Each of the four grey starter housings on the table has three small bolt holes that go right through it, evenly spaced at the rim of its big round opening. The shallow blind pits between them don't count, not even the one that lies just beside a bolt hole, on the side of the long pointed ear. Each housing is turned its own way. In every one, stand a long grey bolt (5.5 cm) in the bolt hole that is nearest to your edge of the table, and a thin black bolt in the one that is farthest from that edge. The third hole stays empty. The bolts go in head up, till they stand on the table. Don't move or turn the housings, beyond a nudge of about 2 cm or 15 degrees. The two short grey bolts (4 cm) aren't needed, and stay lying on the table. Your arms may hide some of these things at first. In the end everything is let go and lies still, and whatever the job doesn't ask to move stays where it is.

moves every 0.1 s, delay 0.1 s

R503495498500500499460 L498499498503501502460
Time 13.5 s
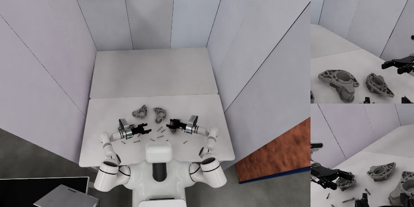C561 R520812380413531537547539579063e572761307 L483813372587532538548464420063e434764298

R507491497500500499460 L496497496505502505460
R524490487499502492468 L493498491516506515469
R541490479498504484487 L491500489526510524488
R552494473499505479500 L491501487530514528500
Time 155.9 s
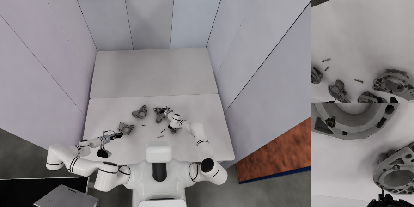C561 R512831420479574563405500468006e558738334 L433811358546574549411540523019e381705291

hold
R499501500
R500502500
R500502500
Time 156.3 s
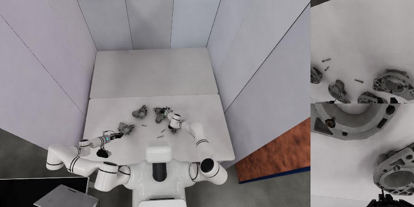C561 R512832420479574563405500468006e557739334 L433811358546574549411540523019e381705291

R500502500
hold
R500502500
R500503500
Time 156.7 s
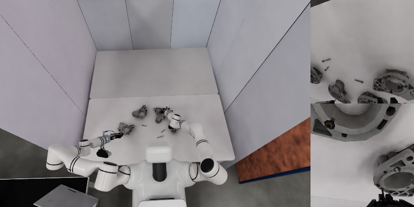C561 R512832420479574563405500468006e557739333 L433811358546574549411540523019e381705291

R500504500
R499504499
R499504499
R500503500500500500514
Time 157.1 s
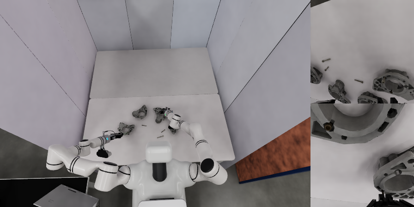C561 R512834420479574563405500468006e555740333 L433811358546574549411540523019e381705291

R500501500500500500514
R499500500500500500512
hold
hold
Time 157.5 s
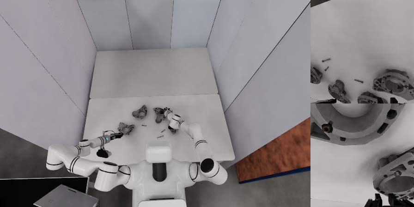C561 R512834420479574563405500468019e556740333 L433811358546574549411540523019e381705291

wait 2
R501496495500501501500
R502492491499501501500
R506489476491509507500
R510488464483521515500
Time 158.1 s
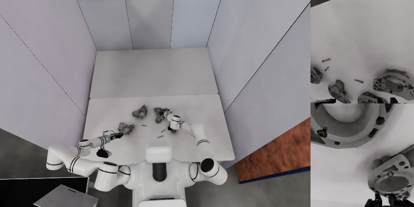C561 R511832416478576561404496471019e560739334 L433811358546574549411540523019e381705291

R509490458477527518500
R511494459475531518500
R507496459474534517500
R506499458473534514500
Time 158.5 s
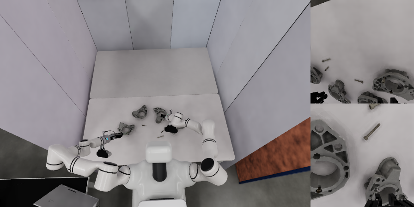C561 R514829397478589540408467524019e571735335 L433811358546574549411540523019e381705291

R505501458473534512500e502505497
R503501458473535510500e499507496
R504506455473536507500
R502506455473536505500
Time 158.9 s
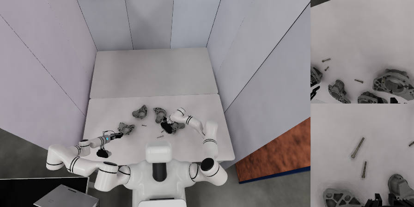C561 R516829383479596517434473571019e571736334 L433811358546574549411540523019e381705291

R501508460477531502500
R501509464480526500500
R500509476489514500500
R500509488496505500500
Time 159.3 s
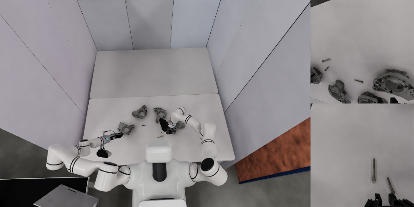C561 R517832367480598495472499596019e569738334 L433811358546574549411540523019e381705291

R500506496
R500502499
hold
hold
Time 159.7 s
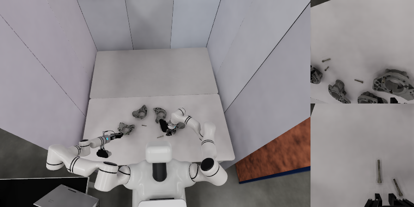C561 R517834366480598494473500596019e568739333 L433811358546574549411540523019e381705291

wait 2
R495503500
R491506498
R487512497
R488515497
R489514497
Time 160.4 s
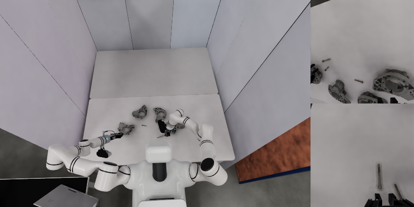C561 R513838365480598494473500596019e565740333 L433811358546574549411540523019e381705291

R492512497
R496511499
R498509499
R498504499
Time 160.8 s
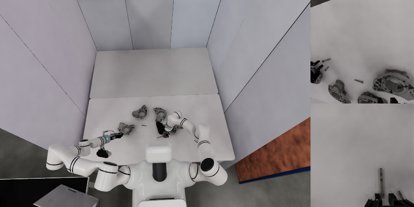C561 R512842364480598494473500596019e561742332 L433811358546574549411540523019e381705291

R498504500
R499506500
R498505500
R498503500
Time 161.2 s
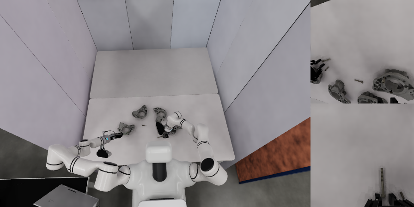C561 R511844364480598494473500596019e559742331 L433811358546574549411540523019e381705291

R498503500
R498503499500500501495
R498502499500500501495
R499502500
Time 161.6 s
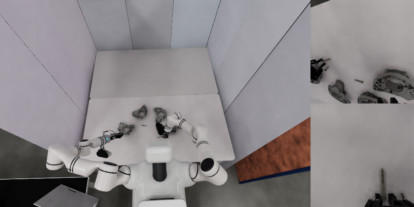C561 R511845364480598494473500596015e559743331 L433811358546574549411540523019e381705291

hold
R499501500500500500485
R500501499500500500485
R500501500500499500492
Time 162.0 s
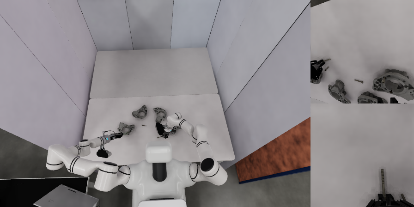C561 R511846364479598494473500596008e558743331 L433811358546574549411540523019e381705291

R500501500500500500492
R501501500500500499492
hold
hold
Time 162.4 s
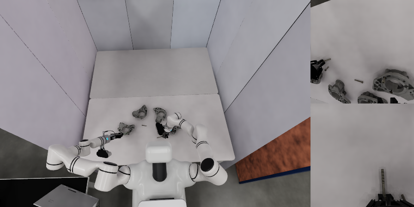C561 R511846364480598494473500596008e558743331 L433811358546574549411540523019e381705291

hold
hold
R501499499
R501497499
R501495494500502500492
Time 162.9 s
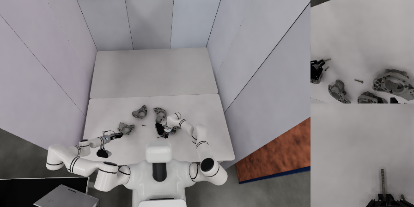C561 R511845364480598494472500596008e559743331 L433811358546574549411540523019e381705291

R501494490500504500492
R502496486500504500492
R502497485500504500492
R502499484500504500492
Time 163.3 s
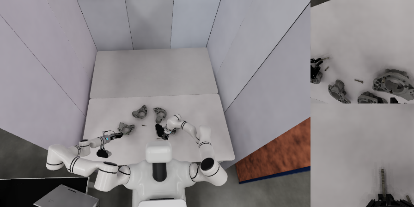C561 R510843359479598496478499598008e565744329 L433811358546574549411540523019e381705291

R502499485500504500492
R502500485500504500492
R501501485499504499492
R501502484499504499492
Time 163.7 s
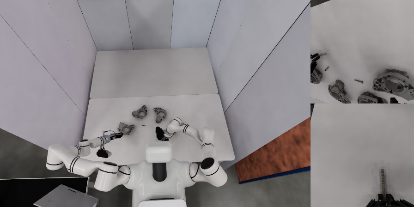C561 R510843354479598497484499599008e570746327 L433811358546574549411540523019e381705291

R500502484500504500492
R500503485500503500492
R502505488500503500492
R501505493
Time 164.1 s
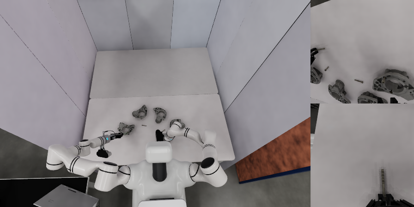C561 R511845348479598498490500599008e572749324 L433811358546574549411540523019e381705291

R500504496
R499500499500500500514
R500498500500500500511
R501495500500500500509
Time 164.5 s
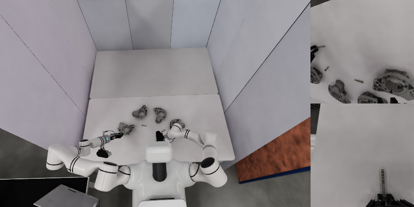C561 R510845347479598498490499599017e574749323 L433811358546574549411540523019e381705291

R503494499499500501500
R500491500499501514500
R498490500498501525500
R504495500496503531500
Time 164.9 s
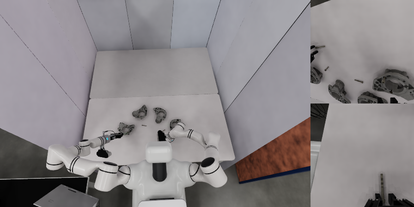C561 R508841347461592496487498599018e579751319 L433811358546574549411540523019e381705291

R505500499495504532500
R505503500496506521500
R500505497496504513500
R496506497498500511500
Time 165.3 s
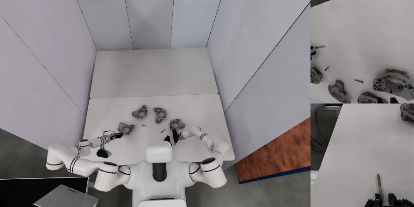C561 R510842347434574494489498599018e586755310 L433811358546574549411540523019e381705291

R498507497497501506500
R496503498498501503500
R497501500500500501496
hold
